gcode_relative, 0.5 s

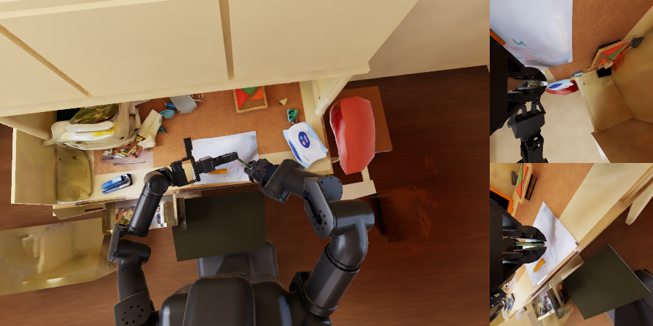R 459 -127 71, 31 31 -90, -73 69 -2, 12. L 512 -72 98, 22 -95 -21, -33 -27 90, 10. Camera 279 -84 1187, 18 -2 -98, -13 -99 0

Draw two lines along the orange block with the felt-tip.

T1 G91 G1 X-7.9 Y-16.2 Z-7.5 A-0.3 B2.0 C-5.9 S0.0
T2 G91 G1 X2.1 Y19.2 Z7.5 A1.6 B-6.9 C-1.9 S0.0
